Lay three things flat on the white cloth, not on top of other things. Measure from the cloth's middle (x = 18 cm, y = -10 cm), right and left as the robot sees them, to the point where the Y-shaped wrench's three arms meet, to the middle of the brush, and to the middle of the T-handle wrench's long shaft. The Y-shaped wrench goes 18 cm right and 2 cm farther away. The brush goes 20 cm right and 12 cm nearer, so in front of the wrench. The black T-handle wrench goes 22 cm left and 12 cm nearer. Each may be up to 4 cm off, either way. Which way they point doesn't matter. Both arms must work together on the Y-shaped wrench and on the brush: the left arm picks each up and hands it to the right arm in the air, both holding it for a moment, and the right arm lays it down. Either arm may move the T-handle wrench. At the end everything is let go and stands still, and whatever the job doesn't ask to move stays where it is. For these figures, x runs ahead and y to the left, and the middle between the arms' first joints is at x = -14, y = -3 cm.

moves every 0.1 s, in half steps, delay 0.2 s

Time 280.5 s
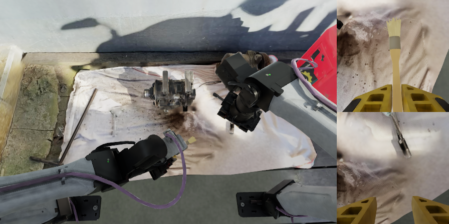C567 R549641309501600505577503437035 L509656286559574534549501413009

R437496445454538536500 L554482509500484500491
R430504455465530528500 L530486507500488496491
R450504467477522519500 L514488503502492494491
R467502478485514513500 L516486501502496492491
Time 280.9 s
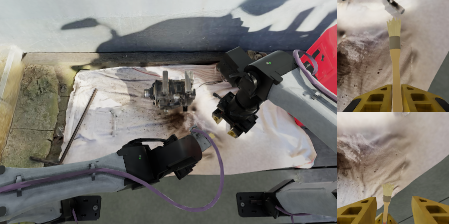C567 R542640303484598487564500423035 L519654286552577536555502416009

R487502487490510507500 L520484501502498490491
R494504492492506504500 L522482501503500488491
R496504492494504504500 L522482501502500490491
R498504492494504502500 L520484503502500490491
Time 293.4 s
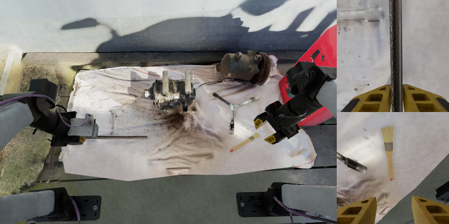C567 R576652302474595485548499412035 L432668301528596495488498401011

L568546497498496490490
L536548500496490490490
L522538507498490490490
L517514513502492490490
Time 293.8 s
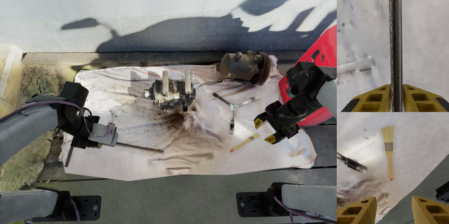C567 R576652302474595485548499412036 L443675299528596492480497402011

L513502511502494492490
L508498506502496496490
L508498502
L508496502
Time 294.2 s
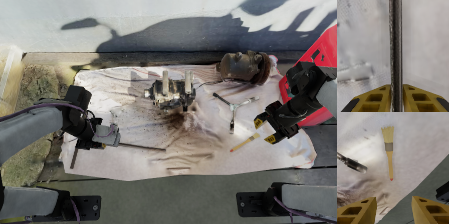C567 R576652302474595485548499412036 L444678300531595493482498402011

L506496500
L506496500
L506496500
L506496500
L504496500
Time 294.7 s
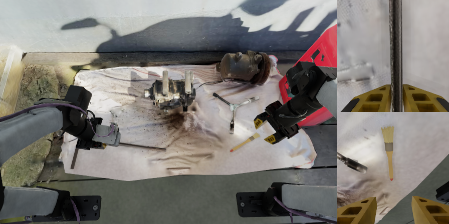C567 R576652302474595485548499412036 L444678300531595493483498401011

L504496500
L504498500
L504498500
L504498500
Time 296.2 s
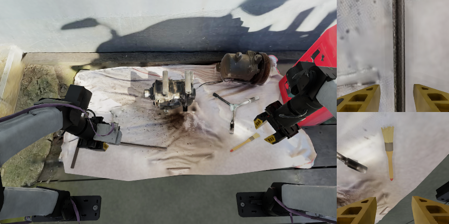C567 R576652302474595485548499412036 L446677301535594495484501401035

L490504496498500506500
L490504496498500506500
L490504496498500506500
L480466497
L474426499
L474380505
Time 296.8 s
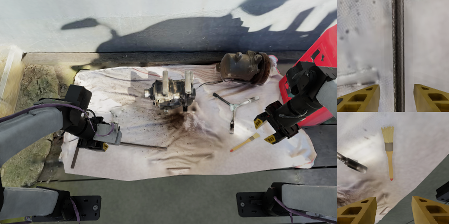C567 R576652302474595485548499412036 L446677300533594493483499401035

L474356505
L481400489494500502500
L485454473486500501500
L490496467484500503500
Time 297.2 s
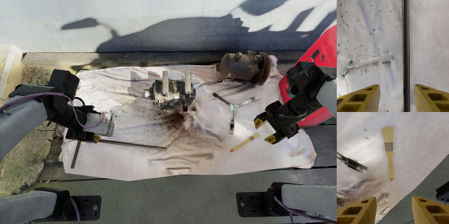C567 R576652302474595485548499412036 L443656305534594500483506402035

L491504480488498501500
L494504492494498502500
L494502498
L496502500
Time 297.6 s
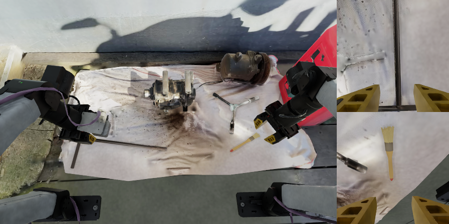C567 R576652302474595485548499412036 L442655301533594494482500402035

L496502502
hold
hold
hold
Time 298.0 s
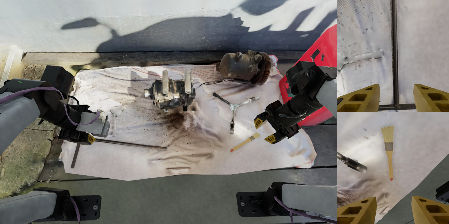C567 R576652302474595485548499412036 L442655301532594493483499401035

hold
hold
hold
hold
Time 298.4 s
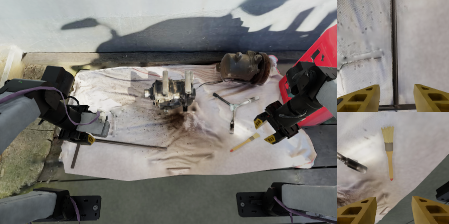C567 R576652302474595485548499412036 L442656301532594493483499401035

hold
hold
hold
hold
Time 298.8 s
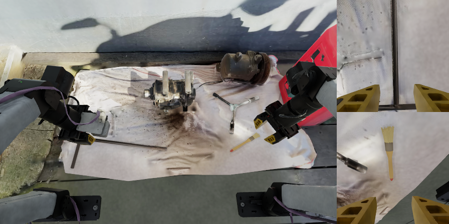C567 R576652302474595485548499412036 L442656301532594493483499401035

hold
hold
hold
hold
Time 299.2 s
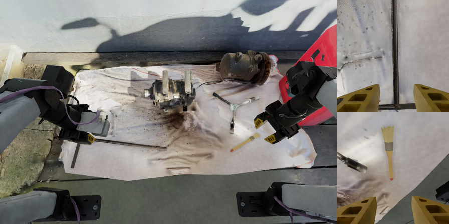C567 R576652302474595485548499412036 L442655301532594493483499401035

done
